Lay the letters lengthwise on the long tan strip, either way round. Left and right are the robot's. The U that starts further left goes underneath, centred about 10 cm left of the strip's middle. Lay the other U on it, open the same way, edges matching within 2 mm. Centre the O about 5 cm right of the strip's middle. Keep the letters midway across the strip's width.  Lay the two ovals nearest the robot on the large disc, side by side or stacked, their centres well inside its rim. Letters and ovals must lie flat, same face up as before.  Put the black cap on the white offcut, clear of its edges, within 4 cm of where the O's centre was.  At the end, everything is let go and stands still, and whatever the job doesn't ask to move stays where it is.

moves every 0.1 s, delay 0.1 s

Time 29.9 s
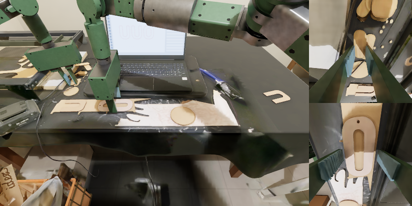C544 R465589341500600500500500600068e545515312 L413592374510599502597490520021e354543313 E497544

R517476502500497500500 L508471494500509501500
R530475504500498500500 L516464489500509501500
R547482507500498500500e551483518 L531470479500509501500
R558490507500497500500e564485521 L544480469500509501500
R563494508 L549490466501509501500
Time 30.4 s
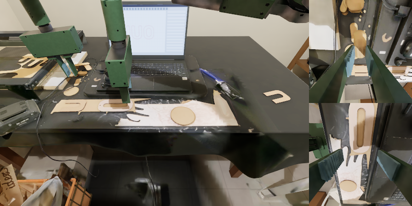C544 R484579341500600499494501600068e562507315 L425578365508600501600492503021e361535315 E497544

R564497508500498500500 L551497467501510502500
R563498509 L553499470500510502500
R563499508500498501500 L555499472500509501500e535497515
R563498507501497501500 L556499475500509501500e540497515
R564498507501498500500 L558500477500510501500
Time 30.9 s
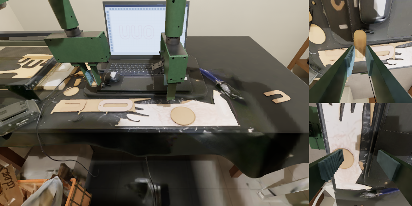C544 R514579344499600499490501599068e593503318 L451576350506600501599494488021e375532320 E497544

R563498508500498500500 L558500480500510501500
R563499508 L559500481500510501500
R563499508500499500504e554497483 L559500481500509502500
R563499507500498500500e552498480 L559500481501509502500
R562498507501498500500 L560499481501510501500
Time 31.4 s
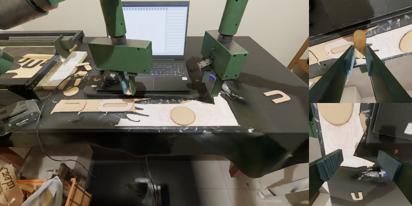C544 R548579347500600500485500599070e623502312 L482577339504600500595497471021e401528324 E497544

R562499507501498500500 L559499481500510501500
R563499507500498501500 L555503482500509501500e556500494
R564499507500498501500 L552506483500509501500e554502491
R563499506 L540512487500510502500
R562499506500498500500 L530518490500509502500
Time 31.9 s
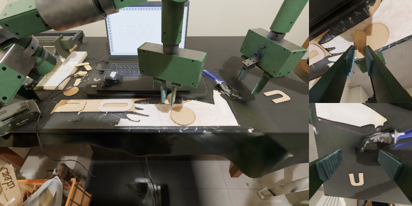C544 R585578350499600500480500598071e649507298 L513580328501600500587499451021e430527321 E497544

R558501506e530507475 L517519494500506501500
R554504506500499500500e526507476 L506519497500504500500
R543509504500498500500 L501515499
R533514503500498500500 L500512500
R518517502500498500500 L500508500e499496499
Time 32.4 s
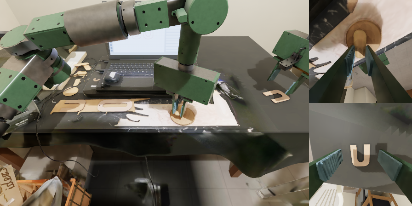C544 R611582352499600500475500597071e663512288 L518588327500600500584500446021e436530320 E497544

R506518501501498500500 L500505500e499493499
R502515500
R501512500
R501508501
R501505501
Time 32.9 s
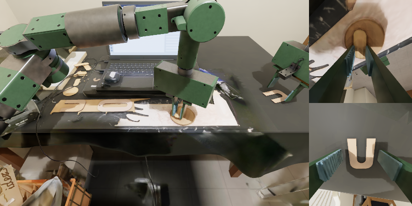C544 R613590352499600501473499596071e665515287 L518590327500600500584500446021e436530320 E497544

hold
hold
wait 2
R499504501500499500500 L499501502501501501500
R499509502499498500500 L498502505
R500508502 L498503505
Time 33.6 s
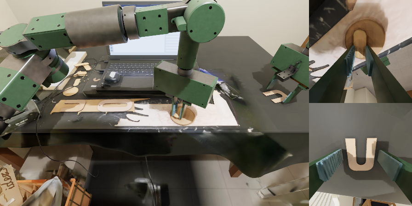C544 R613592352499600500472500596071e665516287 L517591328500600500584501445021e436530320 E497544

R500505501 L499504504500501500500
R500502500500500500479 L500503502
R500501500500500500479 L500502500
R500500500501500500492 L500501500500500500514
R500499500501500500492 L500501500500500500508e499493498
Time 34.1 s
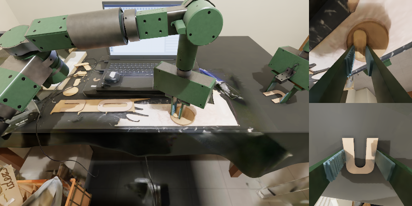C544 R613594353499600500471499596058e665517288 L517592329499600501583501444029e436530321 E497544

R500500501500500500492 Le499492498
hold
hold
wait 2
L500496500
L500493500
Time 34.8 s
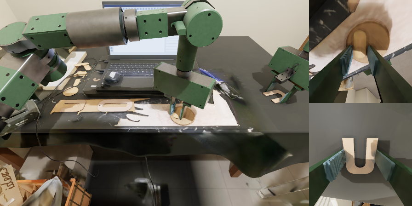C544 R613594353499600500472499596058e665517288 L517592329499600501583501444030e435528320 E497544

L499487500500496500500
L498480501500493500500
L487473504500492500500
L477468506500491500500
L457476512500491500500
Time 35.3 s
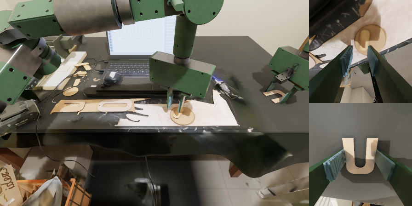C544 R613594353499600500472499596058e665517288 L512581330499600500589501455030e428524320 E497544

L441485517500492500500
L434492520500491500500
L435498519500491499500
L434499519500491499500
L434499519500491500500
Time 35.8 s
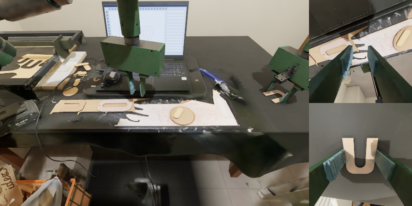C544 R613594353499600501472499596058e665517288 L478576340500600500595500470030e400522322 E497544

L434499520500491500500
L435500520500491500500
L435500523500490500500
L436500526500490500500e457516490
L440500531500491500500e466516491
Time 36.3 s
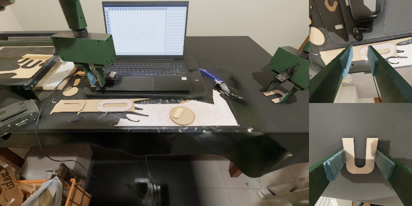C544 R613594353499600500472499596058e665517288 L443576353499600501599501486030e374527319 E497544

L442500536500491499500
L450503534500491499500
L457508532500491500500
L470516523500491500500
L480523515500491500500
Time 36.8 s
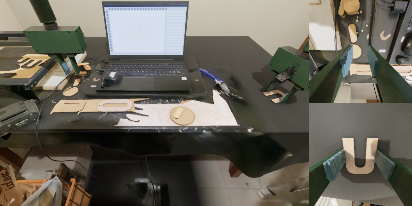C544 R613594353499600500472499596058e665517288 L419580371500600501600500503030e363534316 E497544

L489523507500494500500
L497520502500496500500
L499516500
L500513500
L500508500
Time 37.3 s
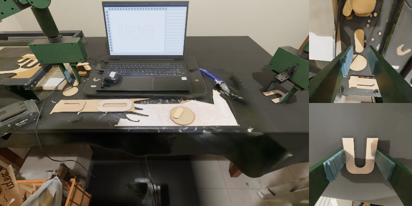C544 R613594353499600500472499596058e665517288 L416590373500600501600500509030e360539316 E497544

L500504500
hold
hold
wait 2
L499504498
L499508497499500500500
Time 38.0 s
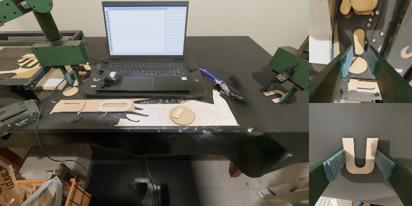C544 R613594353499600500472499596058e665517288 L416592372500600501600500509030e360540316 E497544

L499507498
L500505500
L500502500500500500482
L500501500500500500482
L500500500500500500493
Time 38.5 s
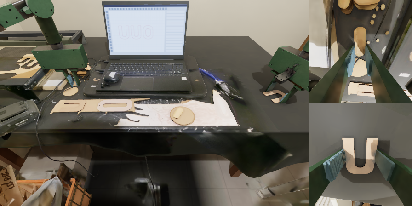C544 R613594353499600500472499596058e665517288 L416594372500600500600500510019e359541316 E497544

L500500500500500500493
L500500500500500500493
hold
L500497500
L500494500
L501486500500503500490
L501479499500506500490
L507469494500507500504
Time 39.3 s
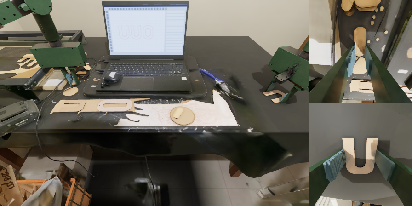C544 R613594353499600500472499596058e665517288 L415590372500600500600500506019e360539316 E497544

L514462490500508500490
L530470479501508500493
L544480468500508500493
L551489465500508500493
L553496467500508500490
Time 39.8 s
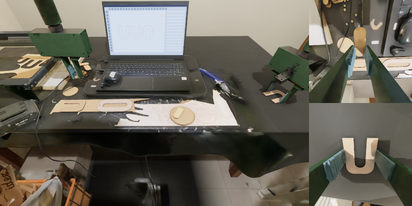C544 R613594353499600500472499596058e665517288 L433577359500600500600500492019e368531318 E497544

L555499470500509500490
L557500472500508500490e537498513
L559499476500508500504e543498513
L560499478500509500500
L561500479500508500490
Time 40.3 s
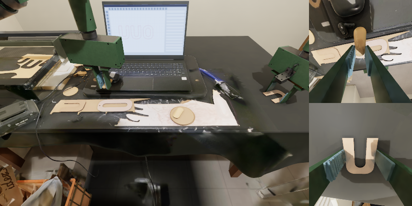C544 R613594353499600500472499596058e665517288 L464577344500600500597500476019e388528322 E497544

L561500480500508500490
L560499480500508500490
L560499480501508500490
L561500479501508500504
L562500479500508501490e561498492
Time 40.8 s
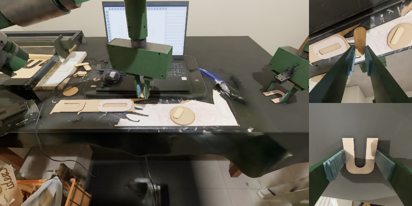C544 R613594353499600500472499596058e665517288 L497577333501600500593500463019e416525323 E497544

L556502481500508501493e557500490
L551505483500508500493
L540511485500509500493
L530515490500508500490
L517517494500506500490
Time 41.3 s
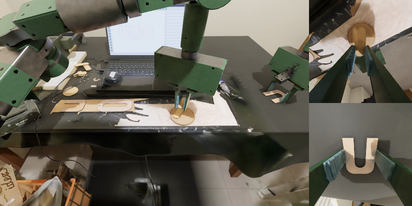C544 R613594353499600500472499596058e665517288 L521581324501600500586499449019e438525318 E497544

L506519498500504500490
L501515500e499500501
L500511500e498496500
L499507500
L500504500
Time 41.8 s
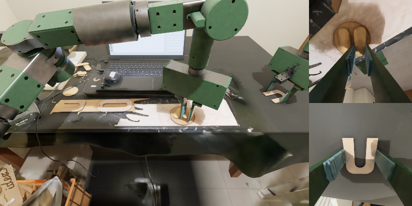C544 R613594353499600500472499596058e665517288 L523588323501600500584500445019e441528318 E497544

hold
hold
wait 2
L500504501
L499508501501500501490
L499506500
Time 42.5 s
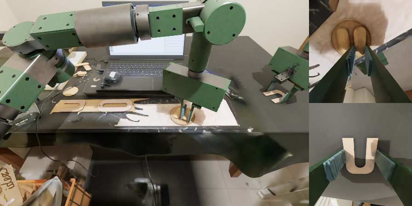C544 R613594353499600500472499596058e665517288 L523590323500600500584500445019e441528318 E497544

L500504500
L501502500500500500514
L500500500500500500508e499493498
Le499493498
hold
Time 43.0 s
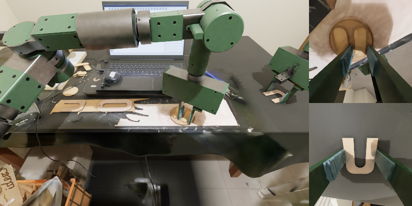C544 R613594353499600500472499596058e665517288 L523592324500600501584501446028e441528318 E497544

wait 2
R500496500 L500497500
R499493500 L500494500
R499486499500502500490 L500486500
R499479499500505500490 L499479500
R488472498500505500490 L490472497
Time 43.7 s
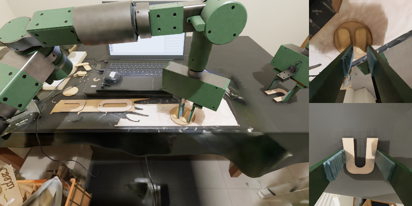C544 R613589352500600500475500597058e663515289 L523587324500600501584501446028e438525318 E497544

R478467497500505500490 L481466495
R458474495500505500490 L462470491
R442483492500505500490 L447478487e446481507
R436492490500504500490 L441487487e440488507
R436499490500504500490 L439491488
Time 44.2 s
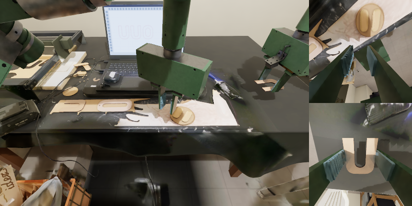C544 R590578350500600501487499599058e651506295 L501574318500600501584501445028e421517319 E497544

R436500490500504499490e457480521 L438493486
R436500490500504499490e453480519 L439494486
R435500490500504500490 L440494486
R435501489500504500490 L439494486
R436501489500504500490 L439494486e444513493
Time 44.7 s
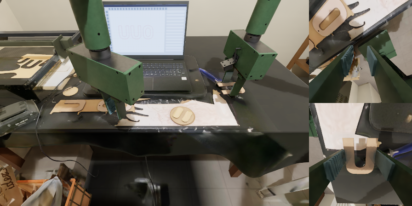C544 R555579345500600501496499600058e627498306 L468571311500600501584501445028e389518319 E497544

R436501489500505500490 L440494485e445515490
R435501489500505500490 L440495485
R435501489500504499490 L439495486
R436501489499504499490 L439494485
R436501489499504500490 L440494485
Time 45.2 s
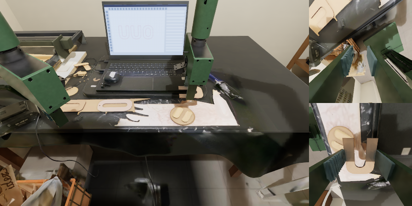C544 R520579341500600500506500600058e597496313 L435568303500600501584501445027e359525310 E497544

R436502489500504500490e438500497 L441495485
R435502488500505500490e436502493 L442495485
R437502488500505500490 L452496488
R440501489500504499490 L461496490
R450501490500504499490 L473497493e476502472
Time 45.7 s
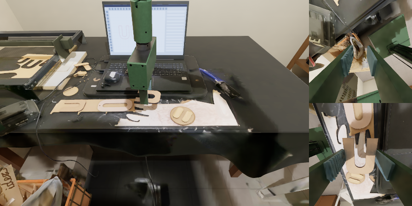C544 R486579337500600501516499599058e567499312 L407566296500600501584501446027e337532296 E497544

R459502491500505500490 L483498495e482497477
R472502493500505500490 L491498498
R482501495500505500490 L498500500
R492500498e492507501
R498500499e498505503 Le498495495
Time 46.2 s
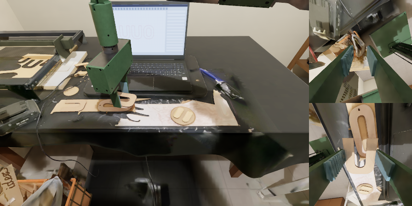C544 R472580334500600500524500597058e551503309 L402566295500600501584500446027e331532289 E497544

Le498495495
hold
hold
B504502505
B507504511
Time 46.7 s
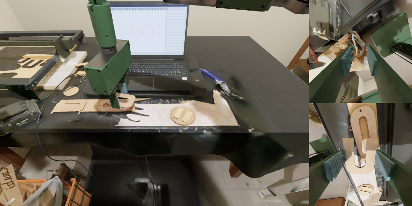C544 R472580334500600500524500597058e550504310 L403566295500600501584501446027e330531288 E497544

B510506516
B511507518
B512508520
B512508521
B512508521
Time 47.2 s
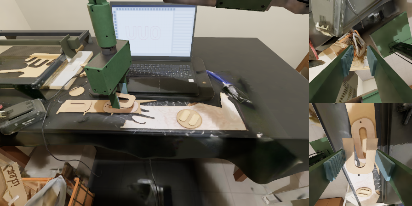C544 R472580334500600500524500597058e551504309 L402566295500600501584501446027e330531288 E497544

B512508521
B512507521
B511507520
B511507520
B511507520
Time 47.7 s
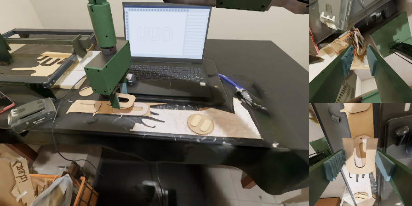C544 R472580334500600500524500597058e551504309 L402566295500600501584501446027e330531288 E497544

B512507520
B512507521
B512507521
B512508521
B512508521
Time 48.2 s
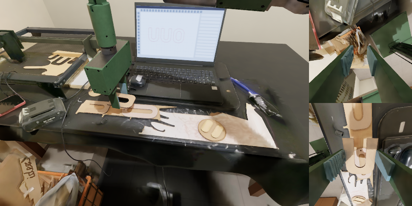C544 R472580334500600500524500597058e551504309 L402566295500600501584501446027e330531288 E497544

B512508520
B512507520
B512507520
B512507521
B512507521
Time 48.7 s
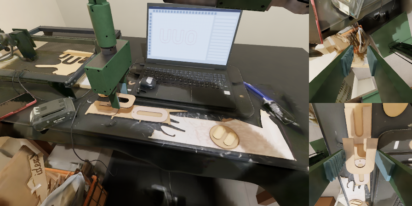C544 R472580334500600500524500597058e551504309 L402566295500600501584501446027e330531288 E497544

B512507521
B512507521
B509505515
B506504509
hold
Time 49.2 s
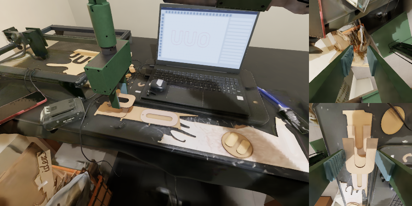C544 R472580334500600500524500597058e551504309 L402566295500600501584501446027e331531289 E497544

hold
hold
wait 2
R499505500
R497511499500499500490
R496513500
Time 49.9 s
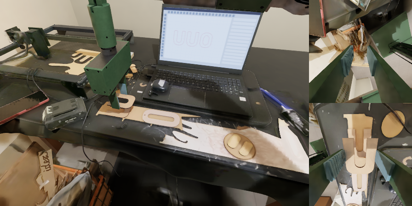C544 R471582334499600500524500597058e550505310 L402566295500600501584501446027e330531288 E497544

R496513500
R495512501
R494510501e495514506
R496507500e496513506
R497504500
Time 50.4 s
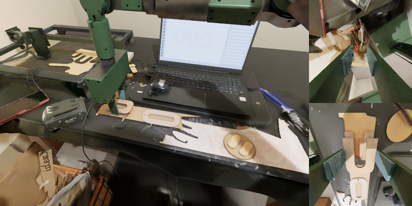C544 R469588335500600500524500597058e549509311 L402566295500600501584501446027e330531288 E497544

R499502501
hold
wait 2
R497503500500499500490
R494506500
R495506500
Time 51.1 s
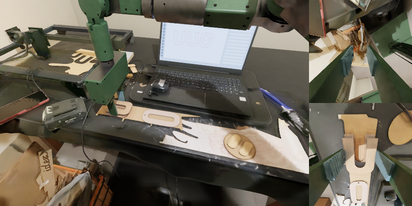C544 R467590335499600500523500597058e548512312 L402566295500600501584501446027e330531288 E497544

R496504500
R498502500
Re499505503
Re500505503
hold
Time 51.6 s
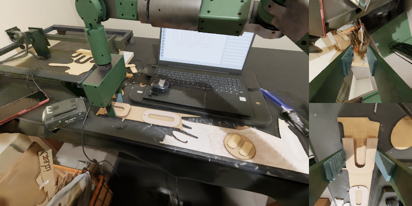C544 R466591335500600500523500597058e546514312 L402566295500600501584501446027e330531288 E497544

hold
hold
R501499500
R502499501
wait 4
R500500500500500500514
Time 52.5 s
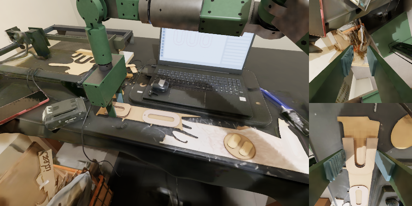C544 R467591335500600500523500597058e547514313 L402566295500600501584501446027e330531288 E497544

R500499500500500500510
hold
hold
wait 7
R500497500
R500494500
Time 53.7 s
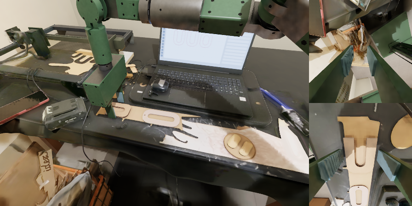C544 R467591335500600500523500597068e547513313 L402566295500600501584501446027e330531288 E497544

R501487498500504500500
R502481497500507500500
R506482489500508500485
R510485482500508500485
R512491480500508500476e516490504
